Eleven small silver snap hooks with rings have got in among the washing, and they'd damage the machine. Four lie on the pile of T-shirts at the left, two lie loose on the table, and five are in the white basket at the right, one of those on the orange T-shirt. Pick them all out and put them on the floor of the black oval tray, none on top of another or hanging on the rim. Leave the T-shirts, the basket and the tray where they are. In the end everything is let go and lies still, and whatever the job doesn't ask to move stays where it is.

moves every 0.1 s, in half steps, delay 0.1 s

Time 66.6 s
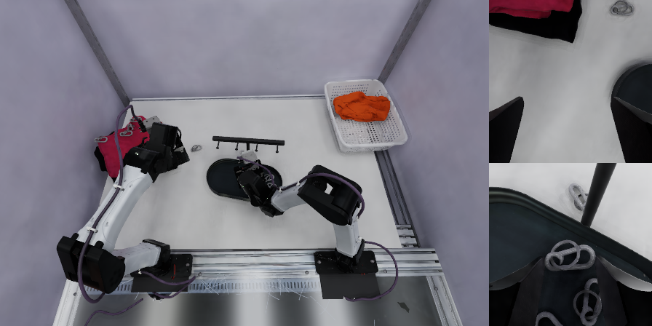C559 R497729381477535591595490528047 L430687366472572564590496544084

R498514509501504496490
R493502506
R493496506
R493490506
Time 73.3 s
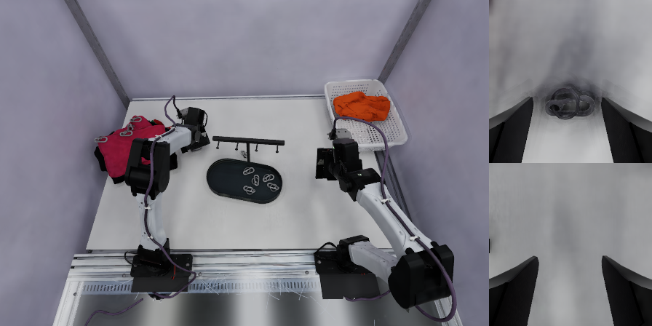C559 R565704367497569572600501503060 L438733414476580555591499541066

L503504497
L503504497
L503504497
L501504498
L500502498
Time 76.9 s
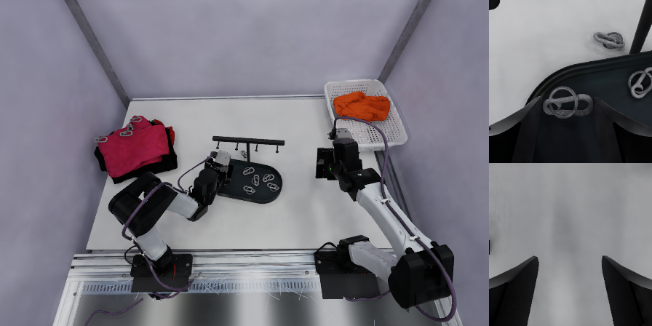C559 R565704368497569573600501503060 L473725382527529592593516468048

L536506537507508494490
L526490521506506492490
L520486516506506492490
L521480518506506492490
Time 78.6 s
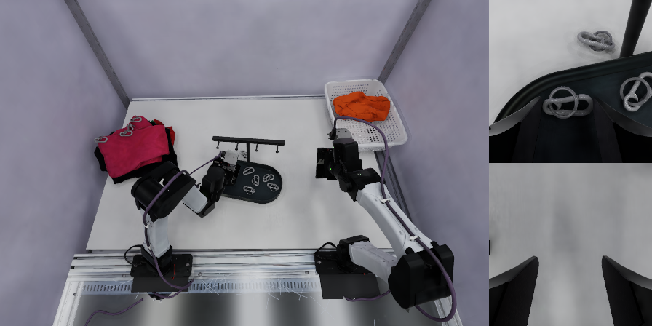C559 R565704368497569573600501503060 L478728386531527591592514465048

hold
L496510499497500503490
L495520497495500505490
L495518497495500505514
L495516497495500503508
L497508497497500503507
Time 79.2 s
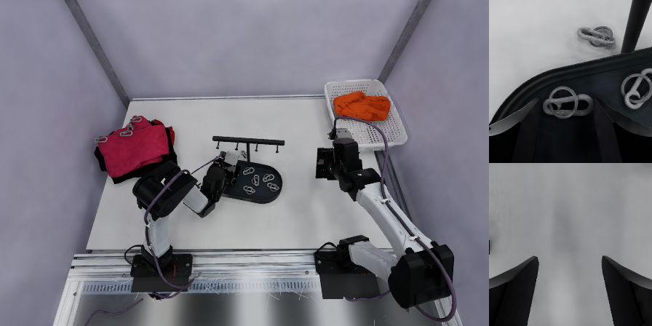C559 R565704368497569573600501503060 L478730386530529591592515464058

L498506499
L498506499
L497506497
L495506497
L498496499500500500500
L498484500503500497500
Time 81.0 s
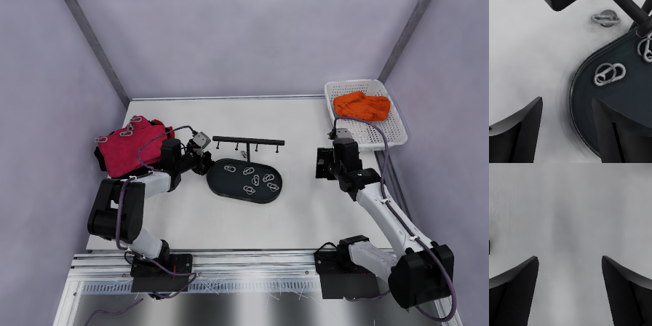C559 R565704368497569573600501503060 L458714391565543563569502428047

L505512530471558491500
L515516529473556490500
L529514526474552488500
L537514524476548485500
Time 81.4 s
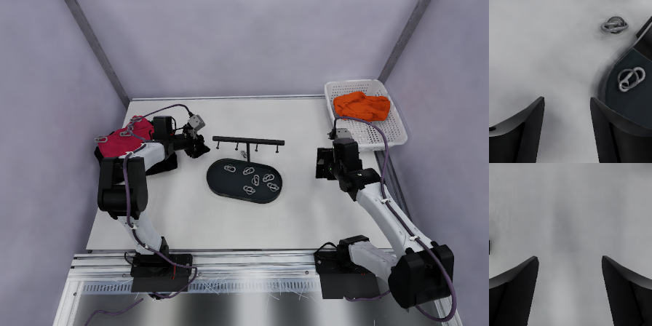C559 R565704368497569573600501503060 L456713405577546544551496414044

L547518515476546487500
L556522511475546490500
L569528498476548494500
L585534486477550497500
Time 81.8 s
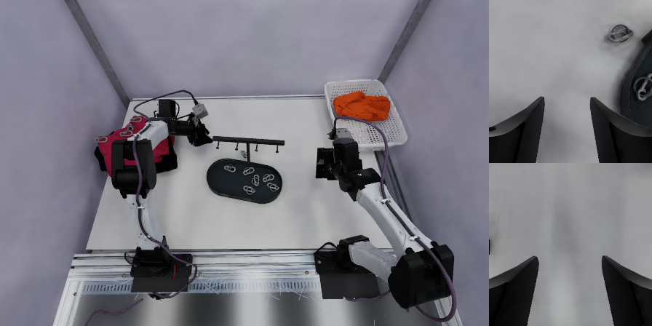C559 R565704368497569573600501503060 L460715416584546528535492407044

L602538469480552503500
L610542461481552507500
L604540454485546508500
L596538454488542511500
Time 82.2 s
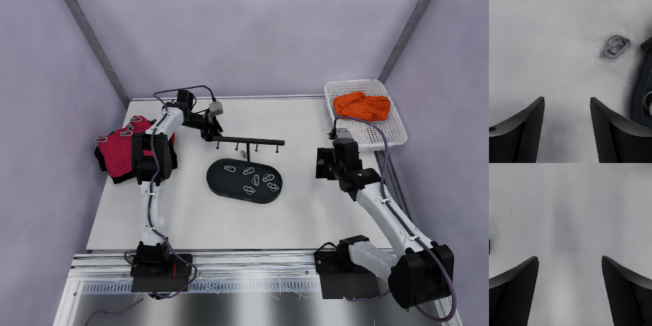C559 R565704368497569573600501503060 L475720419586550507513493401044

L576536451488534511500
L562532458491528513500
L543528459490520511500
L532524463490514509500
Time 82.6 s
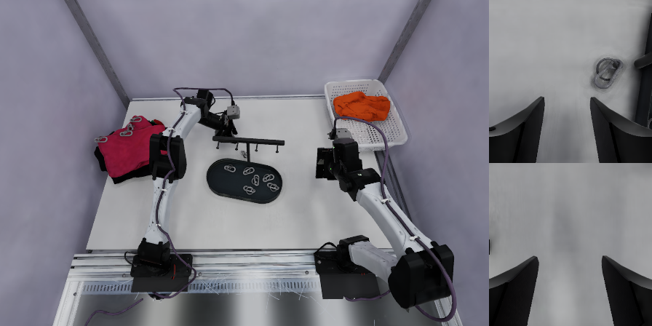C559 R565704368497569573600501503060 L487723417584554496498495400044

L519520467489510505500
L510514473488506503500
L506514474488504503500
L506514474488504503500
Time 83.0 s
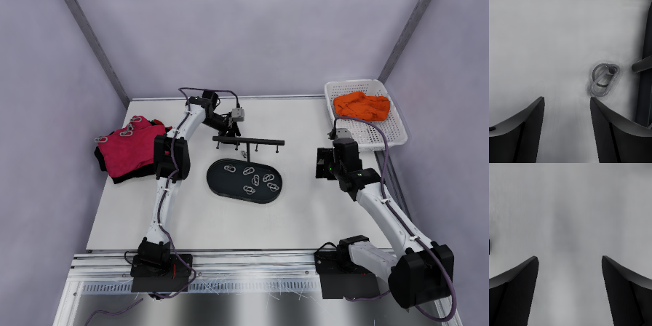C559 R565704368497569573600501503060 L488724416583555493495495400044

L506512476488502503500
L506512476488502501500
L507512478488502501500
L506510482490502500500
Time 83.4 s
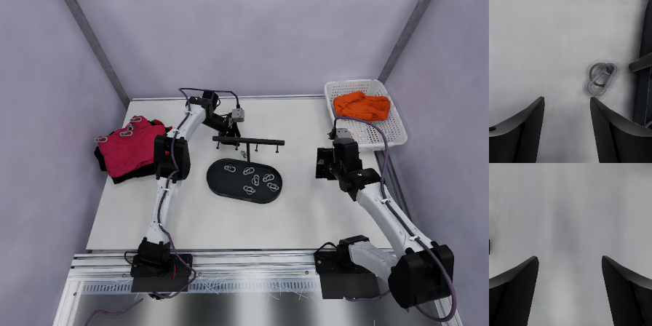C559 R565704368497569573600501503060 L488724414583556492495493400044

L505510486492502500500
L502502493
L502494501
L501488504
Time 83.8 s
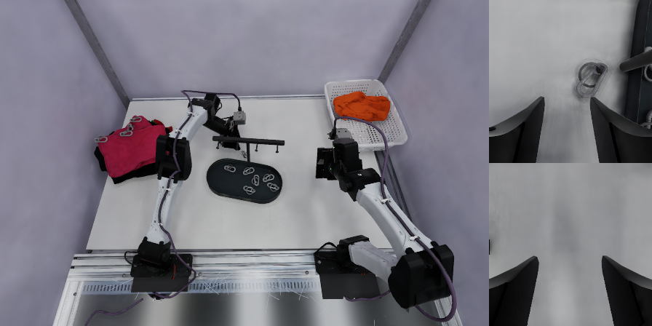C559 R565704368497569573600501503060 L489727412582556488494488401044

L501488506
L501490504
L501490504
L501492504
L501492504
L500492502
L500494502
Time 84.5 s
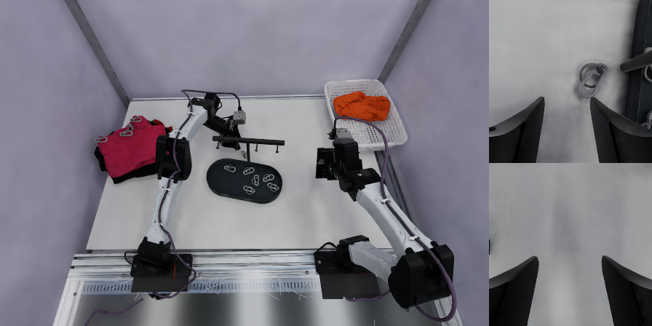C559 R565704368497569573600501503060 L489726412582556489494489401044

L500496502
L500496502
hold
hold
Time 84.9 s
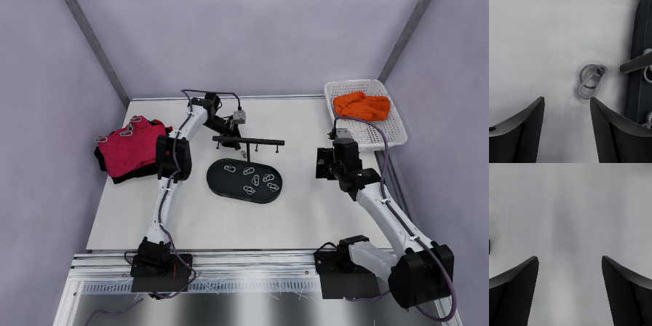C559 R565704368497569573600501503060 L489726412582556489494489401044

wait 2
L502502491503506505500
L504508481506512509500
L505516470509518512500
L510524458509524518500
L512532458507522519500
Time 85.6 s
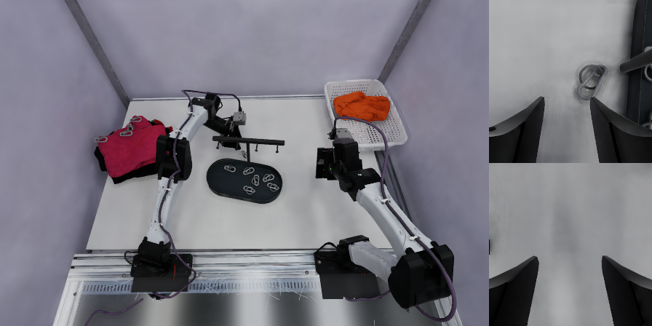C559 R565704368497569573600501503060 L490727411581556487488493401044

L513534462505518519500
L507536471502512518500
L501536479500508516500
L499530486501506514500
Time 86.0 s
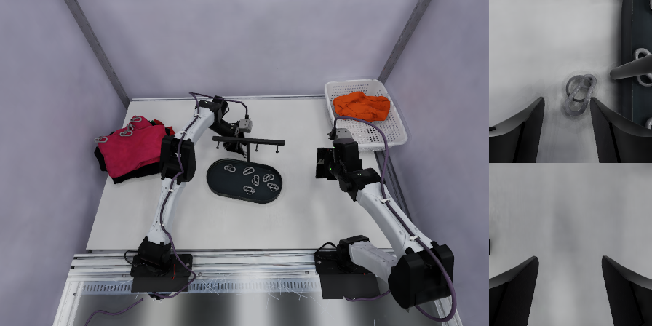C559 R565704368497569573600501503060 L494729407578560482481496402044

L497528488501504512500
L497528488499504513500
L495526489498502511500
L493524489497502511500
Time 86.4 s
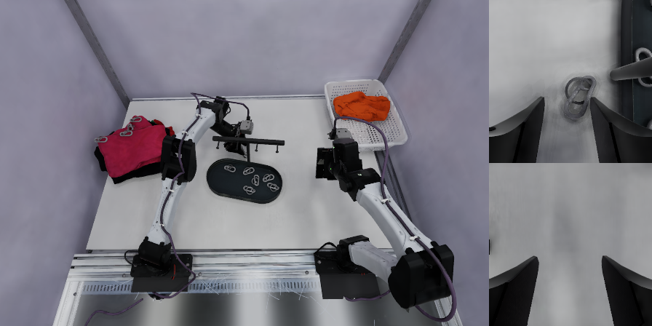C559 R565704368497569573600501503060 L494730407577561482479497402044

L493524489497502511500
L493524489497502511500
L493522489497500511500
L495520489496500507500
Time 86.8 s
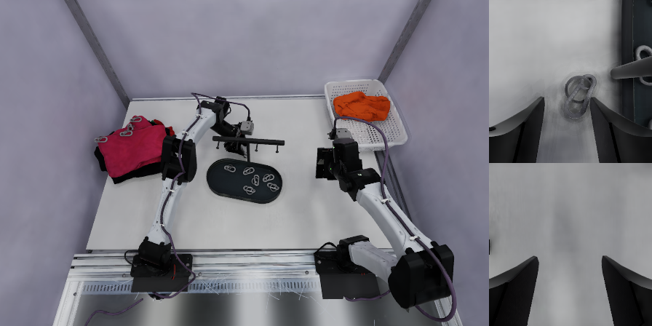C559 R565704368497569573600501503060 L494731407576563482479497402044

L496516491495500505500
L497510495
L498506499
L500504498
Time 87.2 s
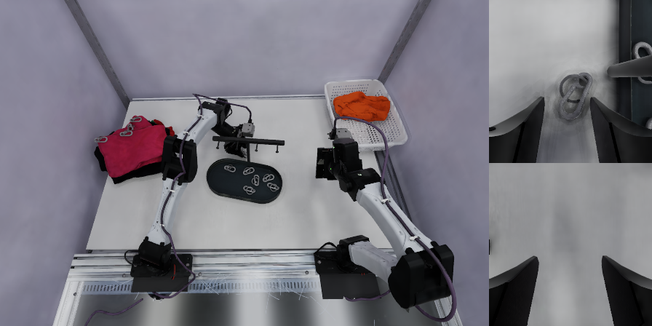C559 R565704368497569573600501503060 L493732406574565481479495402044

hold
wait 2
L502504500500500498495
L502506500500500498495
L502504501500500498460
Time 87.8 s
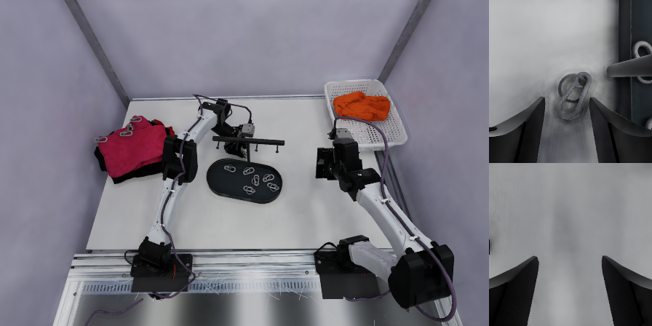C559 R565704368497569573600501503060 L493733406574565480479495402040

L502502501500500498460
L503500503500500498472
L502500501500500500475
L503500503500500500475
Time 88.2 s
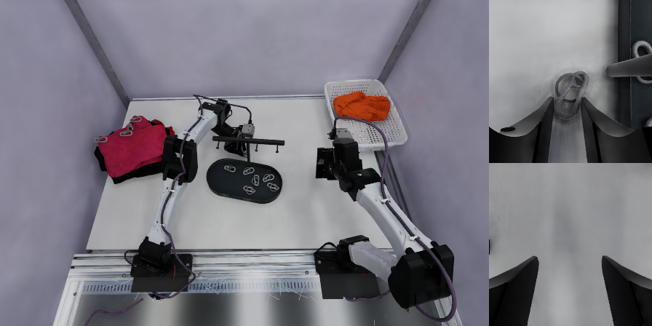C559 R565704368497569573600501503060 L493733405574565480479494402026

L502500501502500500475
L499490504500496498490
L494480508499494496490
L481462517496488493490
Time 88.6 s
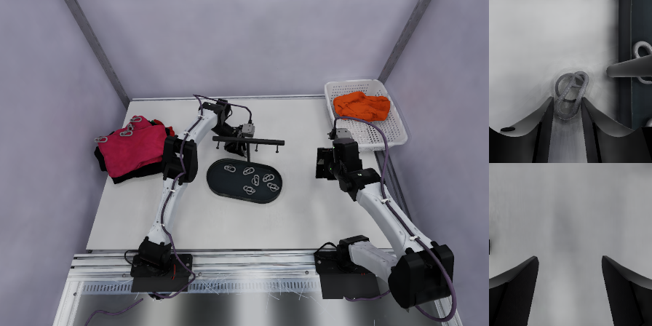C559 R565704368497569573600501503060 L493733406574564480479494402026

L470444528495480487490
L461432536493474481490
L453426542492468477490
L467430535497476480490
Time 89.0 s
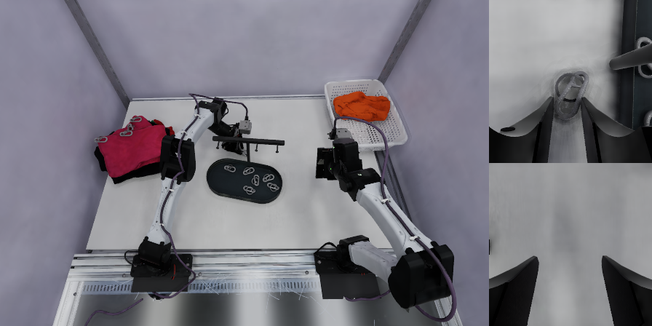C559 R565704368497569573600501503060 L488732409577562484488489401026

L487434522500486484490
L505434511505494486490
L514436507507498488490
L514438507510500489490
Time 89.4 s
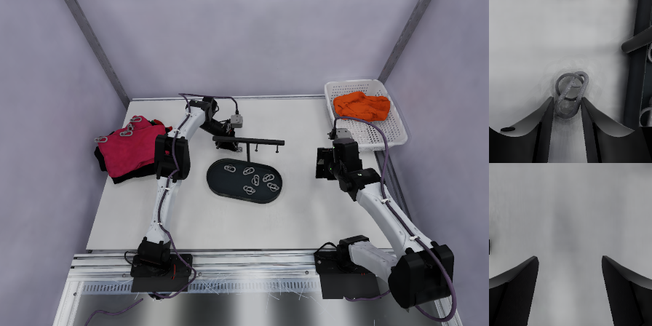C559 R565704368497569573600501503060 L484731411580559487495486401026

L514438507510500489490
L512440507510500491490
L510448508511500493490
L507466504507500496490
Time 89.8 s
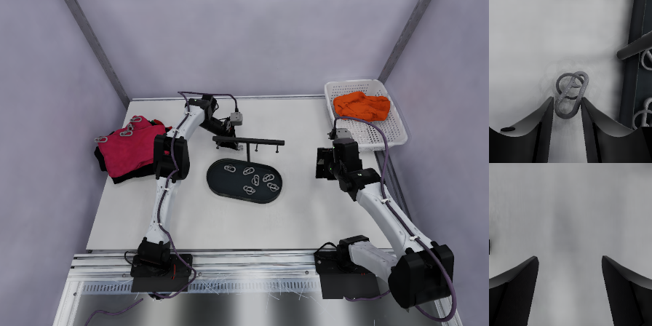C559 R565704368497569573600501503060 L486725411582557489495488401026

L503490503
L499512502
L496520501
L496520501
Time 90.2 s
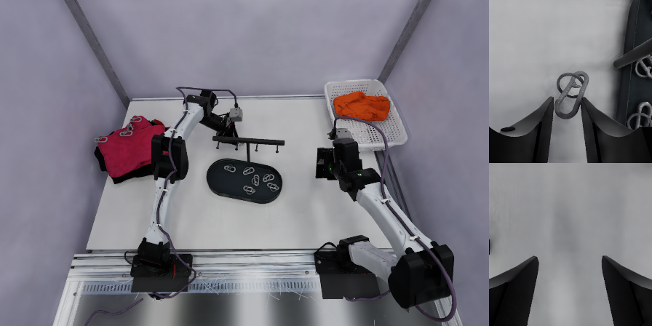C559 R565704368497569573600501503060 L486721412583556491494491401026

L496520501
L496518501
L496518501
L498518499
L498520499
L498518499
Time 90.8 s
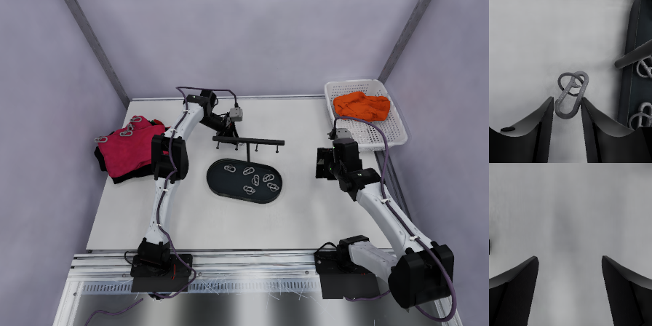C559 R565704368497569573600501503060 L486722412583556490494491401026

L498512499
L498506499
hold
hold
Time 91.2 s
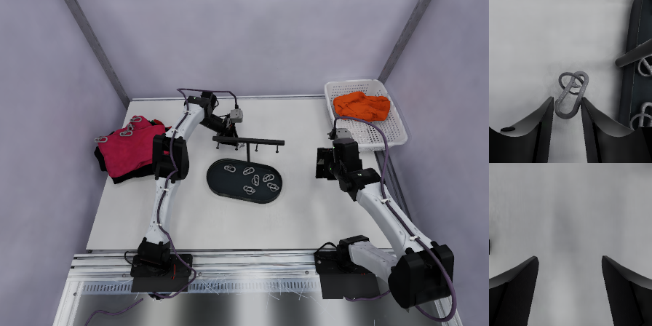C559 R565704368497569573600501503060 L486723412582556490494490401026

hold
hold
hold
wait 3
L500494500
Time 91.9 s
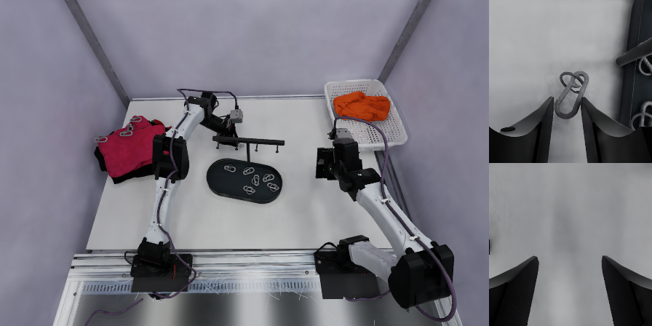C559 R565704368497569573600501503060 L486724412582556490495490401026

L500494500
L500494500
L500494500
L500494500
L500492502
L500492502
L500492502
L500492502
L500492502
L500492502
L500492502
L500492502
L500492502
L500494502
L500494502
L500494502
L500494500
L500496500
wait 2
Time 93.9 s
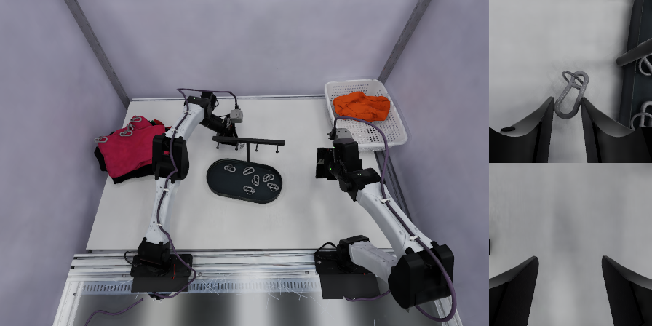C559 R565704368497569573600501503060 L486723412582556490495491401026

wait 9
L487496499497498495490
L475490500494496491490
L449476500489490482490
L425462498487486470490
L399448492490482465490
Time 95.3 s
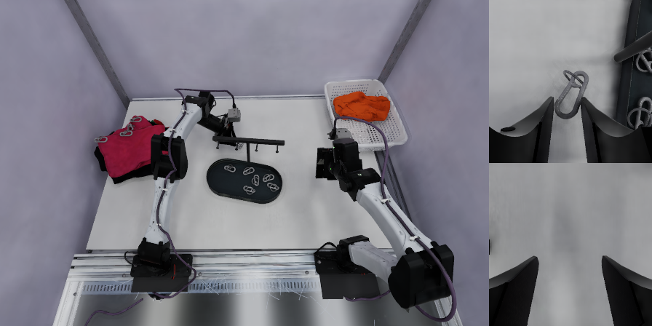C559 R565704368497569573600501503060 L481722412584553491498486401026

L387436484493480465490
L404434460502484475490
L426436442511488485490
L459446417514496499490
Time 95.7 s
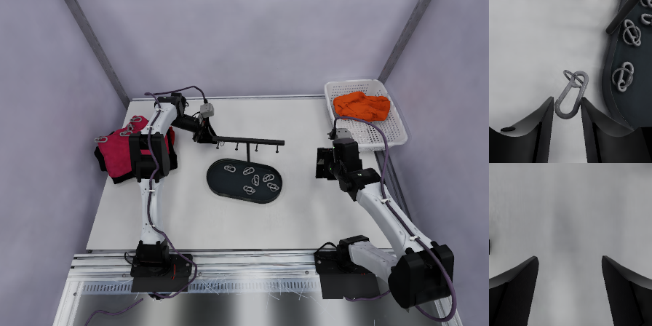C559 R565704368497569573600501503060 L461715407589545500510481402026

L487452413520500505490
L508464405522504513490
L516480397517502520490
L542492395514504525490
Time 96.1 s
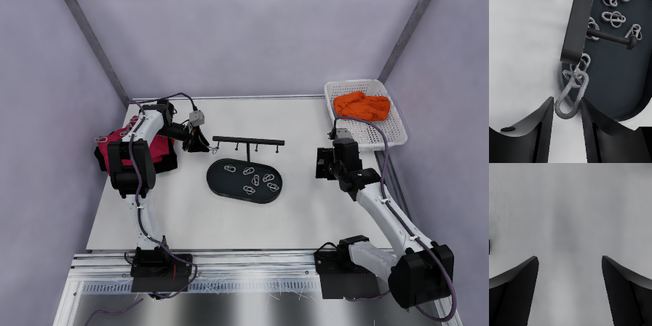C559 R565704368497569573600501503060 L460705389588548504510489401026

L561496397511506528490
L584502416509508527490
L596508431506506525490
L608518453506506523490
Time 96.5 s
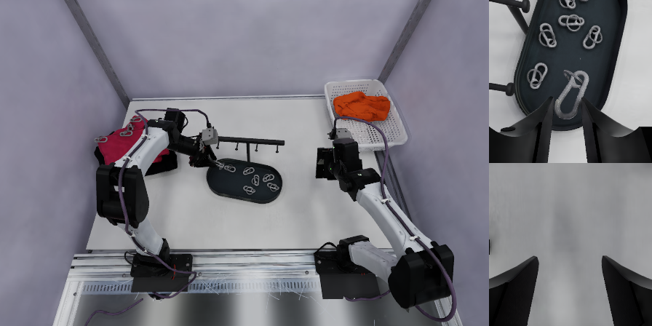C559 R565704368497569573600501503060 L473700371582557500503497400026

L616528468506506523490
L621536489507506521490
L623546505509506520490
L620564520509504520490
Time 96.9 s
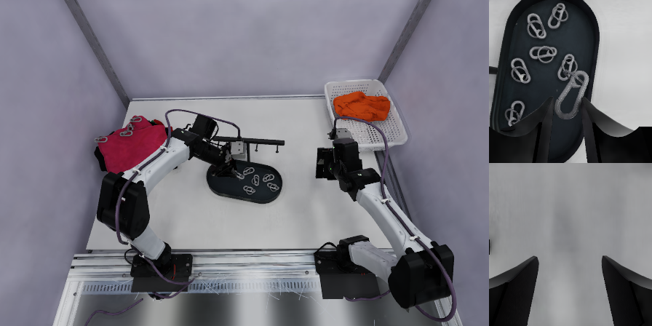C559 R565704368497569573600501503060 L492702362576565494493499400026

L620580535509504518490
L599590534506502517490
L580592532504502516490
L548584527501498514490
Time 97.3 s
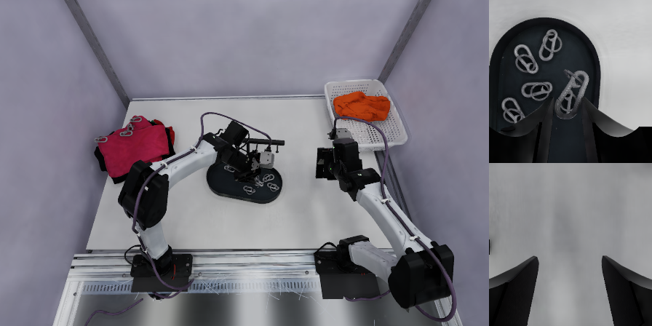C559 R565704368497569573600501503060 L507713361569572489487498401026

L527578526498498511490
L514564523498496509490
L511554522499496506490
L511542520
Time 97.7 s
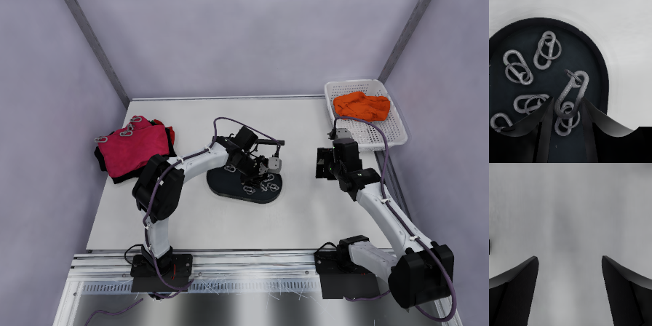C559 R565704368497569573600501503060 L509720362565575487487495401026

L511532520
L511528518
L510528516
L510528516
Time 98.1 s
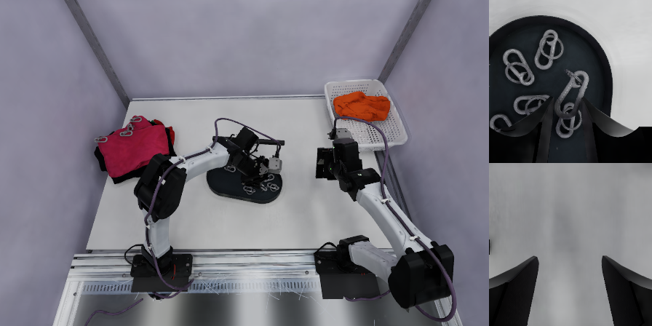C559 R565704368497569573600501503060 L509721362565575488487495401026

L510528516
L507526513
L507514511
L506500507
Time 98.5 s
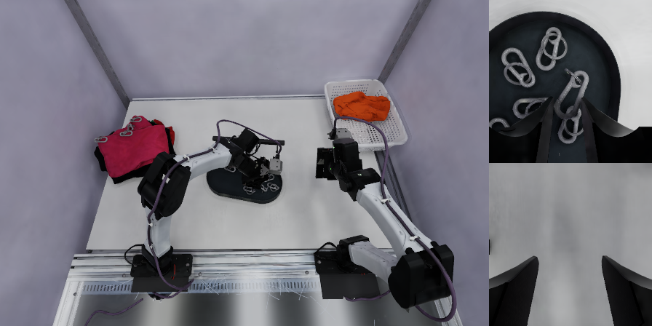C559 R565704368497569573600501503060 L509725364564576488489495401026

L505492505
L504494501
L502496500
hold
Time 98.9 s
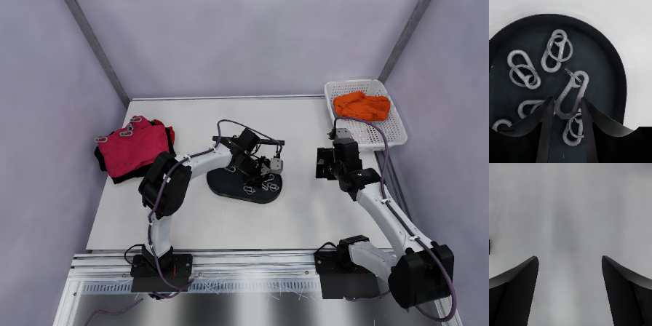C559 R565704368497569573600501503060 L510725365564576490489496401026

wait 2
L501504494499500502490
L502510489499498504490
L504512483498494509490
L505516476499490513490
L504520474499488515490
